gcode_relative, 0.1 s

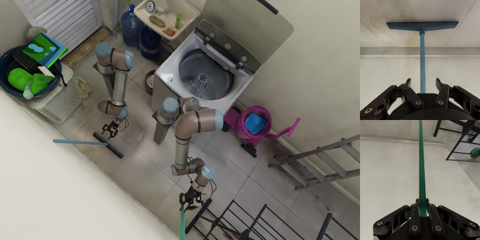R -440 -794 1011, -83 -16 -54, 12 -99 11, 22. L -377 72 332, -91 -1 -41, 0 -100 1, 74. Camera -504 -521 2448, 33 7 -94, 63 -76 16

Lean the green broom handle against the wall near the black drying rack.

T1 G91 G1 X-0.6 Y12.8 Z-17.0 A0.9 B0.3 C-0.9 S0.4
T2 G91 G1 X0.0 Y0.0 Z0.0 A0.0 B0.0 C0.0 S74.5
